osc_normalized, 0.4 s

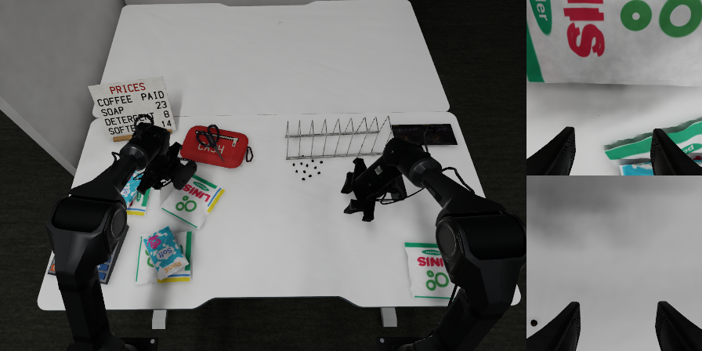R 366 -214 75, -2 31 -95, -100 0 2, 51. L 449 286 54, 9 17 -98, -87 50 1, 52. Camera 14 -7 861, 48 2 -88, 0 -100 -2

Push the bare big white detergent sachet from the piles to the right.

[0.000, 0.000, 0.000, 0.000, 0.000, 0.000, -0.04, -0.025, -0.001, -0.087, 0.000, 0.000, 0.025, -0.04]
